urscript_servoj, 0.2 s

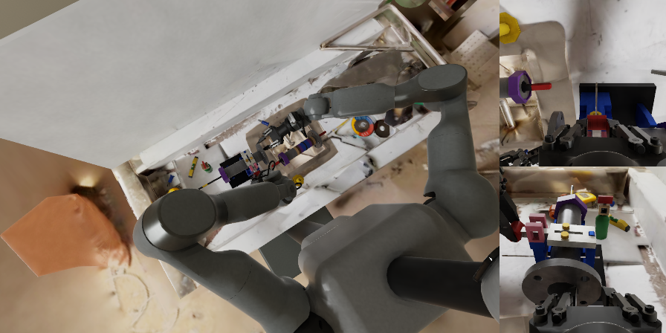R joints 19 46 -89 87 59 4 -31, 470 6 113, 5 77 -63, 100 -4 3, 34. L joints 128 72 -67 -126 18 21 46, 364 84 155, 34 -2 -94, 5 100 0, 26. Camera 264 182 1069, 16 -9 -98, -52 -85 0
servoj([0.3249, 0.7963, -1.5457, 1.5123, 1.0267, 0.0612, -0.5343]) # right
rq_move(158) # right
servoj([2.2354, 1.2628, -1.1669, -2.1997, 0.3197, 0.3608, 0.7964]) # left
rq_move(181) # left

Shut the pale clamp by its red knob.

rq_move(255) # right
servoj([2.2511, 1.2514, -1.1788, -2.1977, 0.3373, 0.3585, 0.8172]) # left
rq_move(136) # left
